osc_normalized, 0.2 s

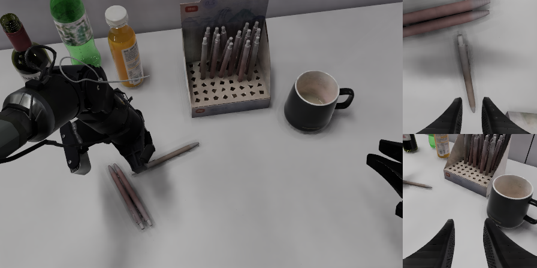R 244 -259 169, 74 57 -36, 61 -79 -1, 25. L 357 92 83, 13 -28 -95, 97 22 6, 17. Camera 13 38 697, 49 -7 -87, -13 -99 0

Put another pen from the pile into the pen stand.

[0.000, 0.000, 0.000, 0.000, 0.000, 0.000, 0.50, -0.009, 0.020, -0.049, -0.001, 0.012, 0.028, 0.66]
